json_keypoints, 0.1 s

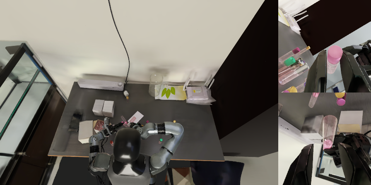R 236 35 189, 48 51 -72, -85 48 -22, 31. L 261 83 169, 47 -84 27, -53 -2 85, 17. Camera -114 -42 1103, 56 3 -83, 7 -100 1
{"right": {"points": [179.1, -25.8, 274.5, 258.0, 23.0, 194.2, 214.4, 47.8, 182.9]}, "left": {"points": [204.1, 183.4, 135.7, 251.2, 82.5, 184.1, 270.7, 83.4, 152.9]}}

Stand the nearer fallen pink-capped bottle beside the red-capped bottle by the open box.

{"right": {"points": [177.2, -29.5, 278.0, 255.6, 19.8, 197.4, 211.5, 44.5, 186.2]}, "left": {"points": [202.1, 186.5, 135.6, 253.8, 84.8, 174.4, 265.7, 86.1, 155.4]}}
